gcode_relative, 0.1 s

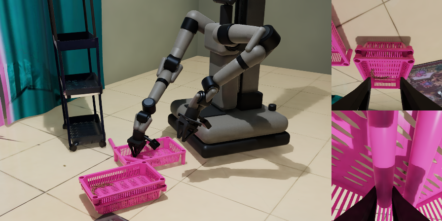R 473 57 40, 12 -13 -98, 71 70 -1, 18. L 343 312 214, 44 6 -89, -13 99 0, 37. Camera 938 1688 881, -33 -88 -34, -93 36 0

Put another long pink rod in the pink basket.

T1 G91 G1 X0.0 Y0.0 Z0.0 A-0.1 B0.0 C0.4 S33.2
T2 G91 G1 X0.0 Y0.0 Z0.0 A0.0 B0.0 C0.0 S37.6
